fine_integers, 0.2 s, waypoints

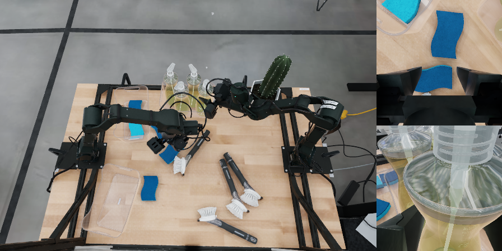R 244 -38 166, 48 82 -32, 86 -50 0, 49. L 72 120 77, 16 14 -98, 70 -72 1, 66. Camera -291 27 1039, 40 0 -92, 2 -100 1
24360,-3833,16608,-18814,-10876,-13467,4852,7202,12044,7650,-28307,-11499,-3049,6551

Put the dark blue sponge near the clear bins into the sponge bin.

24377,-3816,16557,-18931,-11005,-13304,1247,7202,12011,7653,-28295,-11370,-3061,6776
